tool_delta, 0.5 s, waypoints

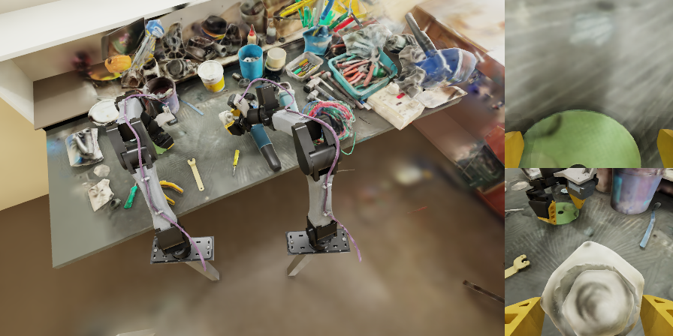R -99 780 633, -89 42 20, 23 1 97, 60. L -384 900 640, 26 96 10, 64 -9 -77, 87. Camera 925, -2 88 48, 100 2 0

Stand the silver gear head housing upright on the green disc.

R518472561532500487460 L542507429503513510491
